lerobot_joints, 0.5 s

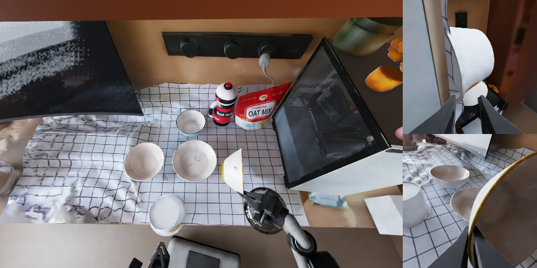R joints 13 42 -5 -129 20 8 -50, 480 -44 159, 34 92 -18, 94 -33 11, 5. L joints 49 37 -21 -100 112 -27 -90, 255 184 -16, 83 6 55, -54 -9 83, 25. Torso joints 581. Base. Camera 374 57 695, 47 11 -88, 23 -97 0
{"right_j1.pos": 13.0, "right_j2.pos": 42.1, "right_j3.pos": -5.2, "right_j4.pos": -129.3, "right_j5.pos": 19.6, "right_j6.pos": 8.0, "right_j7.pos": -50.2, "right_grip.pos": 5, "left_j1.pos": 49.4, "left_j2.pos": 37.4, "left_j3.pos": -21.3, "left_j4.pos": -100.3, "left_j5.pos": 111.8, "left_j6.pos": -27.4, "left_j7.pos": -90.1, "left_grip.pos": 28, "t1.pos": 581.4, "forward.pos": 0.0, "left.pos": 0.0, "turn_left.pos": 0.0}

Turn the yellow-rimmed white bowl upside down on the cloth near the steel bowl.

{"right_j1.pos": 24.7, "right_j2.pos": 38.6, "right_j3.pos": -2.9, "right_j4.pos": -130.6, "right_j5.pos": 31.8, "right_j6.pos": 1.5, "right_j7.pos": -51.5, "right_grip.pos": 0, "left_j1.pos": 49.4, "left_j2.pos": 37.4, "left_j3.pos": -21.3, "left_j4.pos": -100.3, "left_j5.pos": 111.8, "left_j6.pos": -27.4, "left_j7.pos": -90.1, "left_grip.pos": 28, "t1.pos": 581.4, "forward.pos": 0.0, "left.pos": 0.0, "turn_left.pos": 0.0}
